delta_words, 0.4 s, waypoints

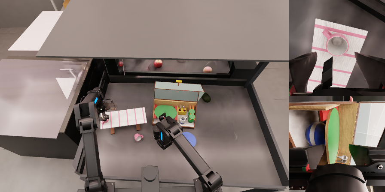R 120 1097 576, 27 22 94, 3 -98 22, 58. L -300 1019 549, 0 100 0, -36 0 93, 71. Camera 1219, -2 82 57, 100 2 0

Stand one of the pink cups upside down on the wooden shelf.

R left 7 near 20 tipaway 0 open 1 L left 1 down 18 cw 1 open 1
